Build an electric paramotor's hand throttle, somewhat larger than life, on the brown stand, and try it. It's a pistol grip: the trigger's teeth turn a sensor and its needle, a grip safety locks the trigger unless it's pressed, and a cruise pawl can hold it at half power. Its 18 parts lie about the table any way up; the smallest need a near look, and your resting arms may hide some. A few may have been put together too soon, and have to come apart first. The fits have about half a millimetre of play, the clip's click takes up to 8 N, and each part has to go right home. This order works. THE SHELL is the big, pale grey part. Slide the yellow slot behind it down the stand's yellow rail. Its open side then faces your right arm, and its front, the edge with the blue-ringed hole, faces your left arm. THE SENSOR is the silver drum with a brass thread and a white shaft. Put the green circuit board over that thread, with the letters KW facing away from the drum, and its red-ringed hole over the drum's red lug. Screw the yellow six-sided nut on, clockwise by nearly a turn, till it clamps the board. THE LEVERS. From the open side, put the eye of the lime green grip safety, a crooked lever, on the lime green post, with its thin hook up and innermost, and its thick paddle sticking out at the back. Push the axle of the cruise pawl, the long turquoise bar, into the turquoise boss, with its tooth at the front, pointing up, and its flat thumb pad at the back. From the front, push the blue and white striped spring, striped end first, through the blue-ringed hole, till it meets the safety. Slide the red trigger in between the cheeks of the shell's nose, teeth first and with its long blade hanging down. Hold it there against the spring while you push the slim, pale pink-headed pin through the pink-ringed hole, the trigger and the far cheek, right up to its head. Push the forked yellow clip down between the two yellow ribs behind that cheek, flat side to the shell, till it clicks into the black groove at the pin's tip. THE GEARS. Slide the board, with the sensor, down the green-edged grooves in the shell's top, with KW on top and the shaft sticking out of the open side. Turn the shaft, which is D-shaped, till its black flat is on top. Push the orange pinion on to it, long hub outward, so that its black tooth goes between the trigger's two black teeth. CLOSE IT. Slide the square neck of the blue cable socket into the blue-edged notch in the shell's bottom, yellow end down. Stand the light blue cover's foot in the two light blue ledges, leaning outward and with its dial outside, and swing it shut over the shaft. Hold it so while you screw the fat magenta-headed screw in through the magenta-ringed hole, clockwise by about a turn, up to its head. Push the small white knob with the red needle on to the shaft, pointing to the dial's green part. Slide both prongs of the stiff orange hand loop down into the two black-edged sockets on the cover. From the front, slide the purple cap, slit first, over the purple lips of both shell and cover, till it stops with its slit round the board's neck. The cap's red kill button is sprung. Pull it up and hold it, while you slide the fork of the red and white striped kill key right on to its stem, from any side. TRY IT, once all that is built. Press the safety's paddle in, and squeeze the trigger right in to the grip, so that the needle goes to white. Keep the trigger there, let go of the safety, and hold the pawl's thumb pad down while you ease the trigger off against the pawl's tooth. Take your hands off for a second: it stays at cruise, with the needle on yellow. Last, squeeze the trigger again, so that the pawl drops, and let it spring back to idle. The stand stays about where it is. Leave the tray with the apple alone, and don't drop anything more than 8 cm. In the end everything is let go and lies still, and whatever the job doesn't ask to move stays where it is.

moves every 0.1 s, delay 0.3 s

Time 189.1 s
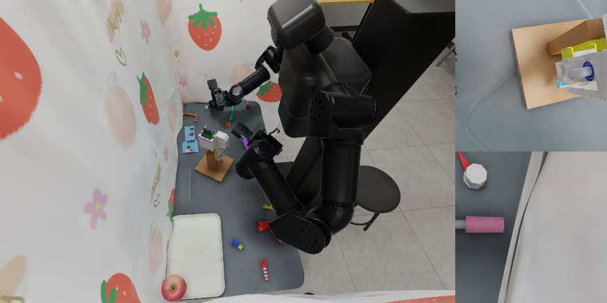C556 R482737490484587547595500533024e563660497 L523697369476595519563501578022e564646291

R500500500500500500494
R500500500500500500494
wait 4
R501485497498500501494 L499499499503496496505
R502471493496499501494 L497499498505492492505
R501472495497498501494 L496500496504492493500
R504481485494497503494 L496500497504492493500e497490492
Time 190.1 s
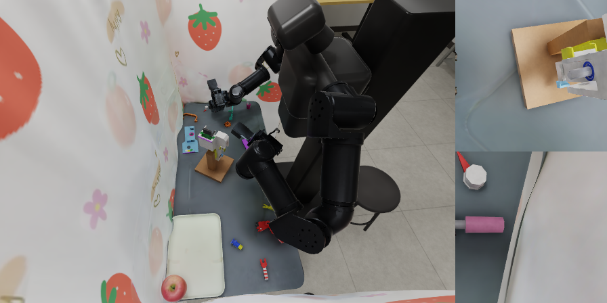C556 R482736489484587547595500533008e563659498 L523697370476595520563499578023e564646291

R509486474490496504494 L497500498505491491500e497489491
R511489473489496503494 L496500496504492493500
R511491473489496503494 L497500497504492493500
R510491470489496504494 L497499497505491491500
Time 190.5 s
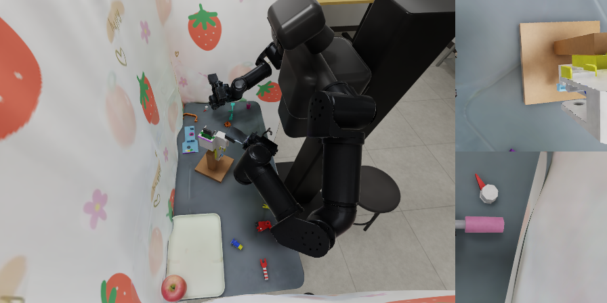C556 R483726484479590538593506535008e567657502 L523696369485596525552486584027e564643288

R511493472490496503494 L497500497505492492500
R511494471489496503494 L496500496504492492500
R512494468488496504494 L497500497505491491500
R512495471489497503494 L496500497504491493500
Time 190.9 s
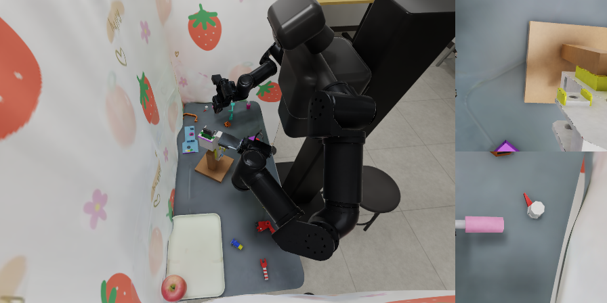C556 R486722471473594522590517539008e573655503 L521695369492595530540475588027e564640286

R512495470489497503494 L497500496504491492500
R511494467489496504494 L498499498506491491500
R512495470490496503494e509496502 L496500497505492492500
R512495469489496502494e509496502 L497500497504492492500
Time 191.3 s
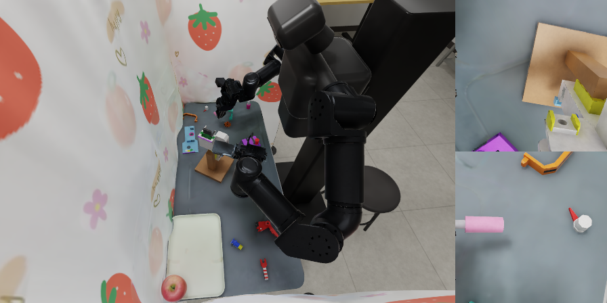C556 R490720459467594504587529540008e578654503 L520695368499593536526465590027e565639285

R512494468488495503494 L497500497505491492500
R511495470489496503494 L497500497505492492500
R513496470490496503494 L497500497504492492500
R513494467488495504494 L496500497505491492500
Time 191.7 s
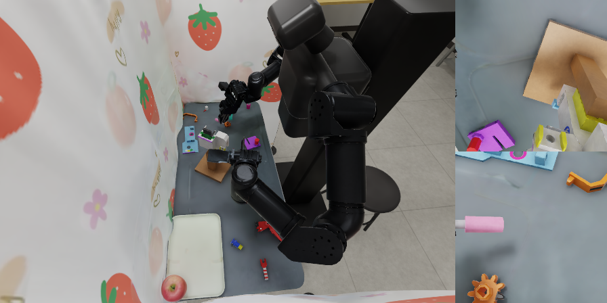C556 R493717446462591487583540539008e582653503 L519694367505590544510456589027e565638284

R513495470489496503494 L497500497505491492500
R512495471490496502494 L497501497504491492500
R513494466488496503494 L497500498505491491500
R512494470489496503494 L497500498505492492500
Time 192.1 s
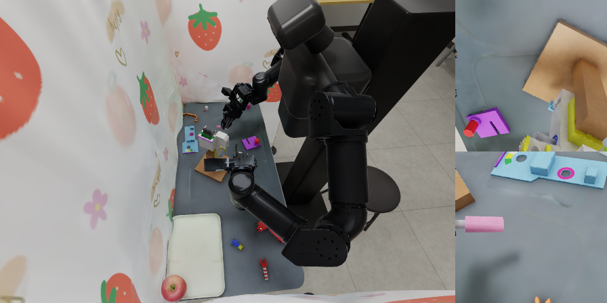C556 R497714433458585469578552536008e586652502 L518694367510585551495449586027e566637283

R514495470489496502494 L496502498505492492500
R514493469488496503494 L496502499505491491500
R514495471490496503494 L497502499504492492500
R515495472490496503494 L500506504504493493500
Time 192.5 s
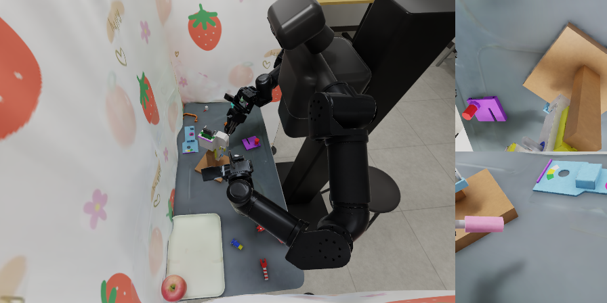C556 R502711420456577454573561531008e589652501 L517693366513580559478444580027e567636283

R516493469488495503494 L501511508504494494500
R515495472489496502494 L502512510504495495500
R515495472490496503494 L502507507502497497500
R516493469489496504494 L502502502
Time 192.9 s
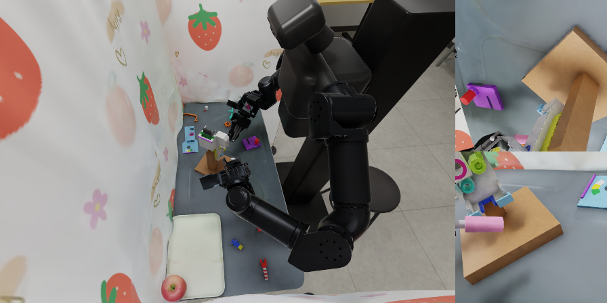C556 R507708408455565439567570524008e591652500 L515694367514575565464443574027e568637283

R515493472489496503494 L501500501
R515493472489496503494
R515493472489496504494
R515494474490496503494
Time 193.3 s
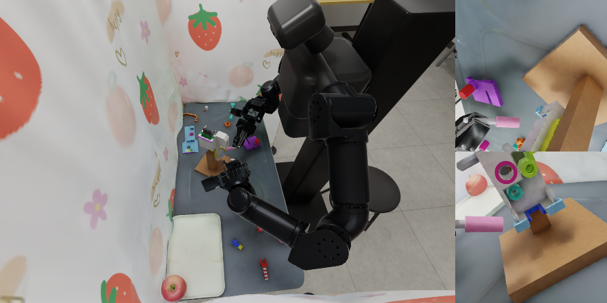C556 R513705396456552427563576516008e592653498 L516697369514573567460442571027e569639284

R508497485495497501494
R506497487496498501494
R506496486495498502494
R508497486495498502494
